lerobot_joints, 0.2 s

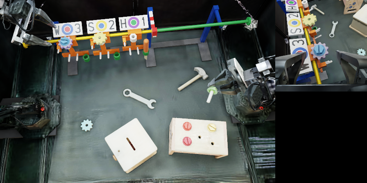R joints 4 -64 51 1 49 -62, -18 -244 270, -7 79 -60, -42 -57 -70, 25. L joints 88 -27 18 -50 100 96, 192 305 341, -11 -75 -65, -96 24 -12, 62. Camera -309 23 1003, 37 -1 -93, -6 -100 -2
{"right_j1.pos": 4.2, "right_j2.pos": -63.7, "right_j3.pos": 50.9, "right_j4.pos": 0.9, "right_j5.pos": 48.8, "right_j6.pos": -62.0, "right_grip.pos": 39, "left_j1.pos": 88.3, "left_j2.pos": -26.7, "left_j3.pos": 18.1, "left_j4.pos": -49.8, "left_j5.pos": 99.8, "left_j6.pos": 95.8, "left_grip.pos": 97}

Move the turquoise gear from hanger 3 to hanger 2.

{"right_j1.pos": 5.5, "right_j2.pos": -62.5, "right_j3.pos": 51.7, "right_j4.pos": -0.2, "right_j5.pos": 48.3, "right_j6.pos": -59.8, "right_grip.pos": 0, "left_j1.pos": 91.2, "left_j2.pos": -25.4, "left_j3.pos": 19.5, "left_j4.pos": -53.7, "left_j5.pos": 100.4, "left_j6.pos": 95.1, "left_grip.pos": 98}
